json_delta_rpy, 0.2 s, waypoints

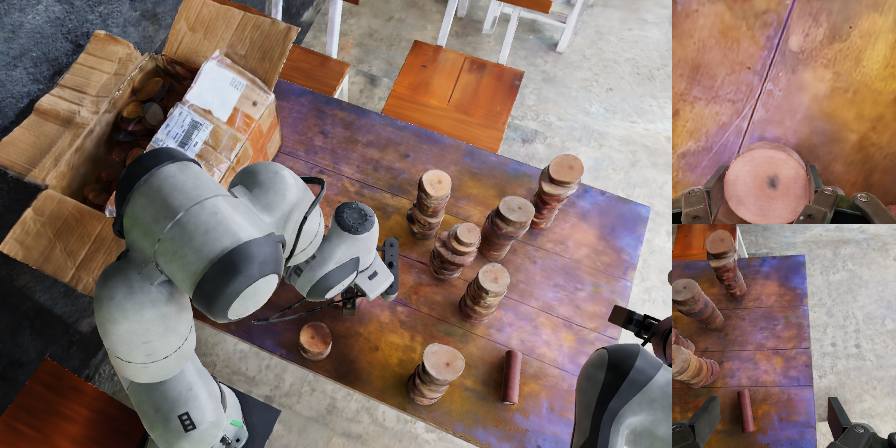R 350 -347 384, 46 2 -89, -2 -100 -3, 88. L 354 139 19, 0 1 -100, -93 -37 0, 68. Camera -108 -40 1269, 43 19 -88, 41 -91 0

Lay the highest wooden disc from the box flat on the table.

{"left": {"position": {"x": 5.6, "y": -2.5, "z": -6.9}, "rotation": {"roll": -0.6, "pitch": 0.4, "yaw": 1.4}, "grip": 0.31}}
